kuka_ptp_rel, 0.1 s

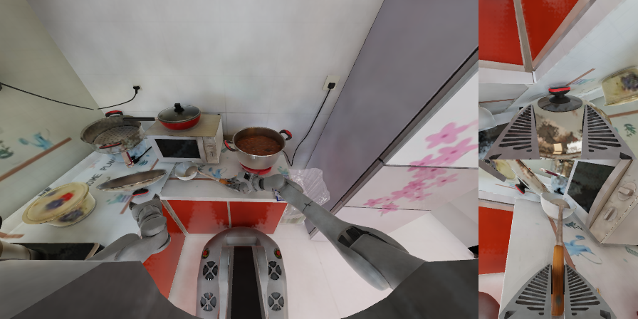R joints -58 -19 -33 -77 -11 -2 37, 413 85 29, 42 74 -52, 91 -30 30, 21. L joints 98 59 24 -120 123 4 -77, 263 492 87, 63 65 -43, -60 76 26, 91. Base. Camera -102 24 684, 75 -1 -67, 0 -100 1

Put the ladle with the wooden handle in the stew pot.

R: GRIP(0.0)
L: PTP_REL {A1 0.11, A2 -0.13, A3 -0.05, A4 0.00, A5 0.03, A6 -0.09, A7 0.03}
L: GRIP(91.8)
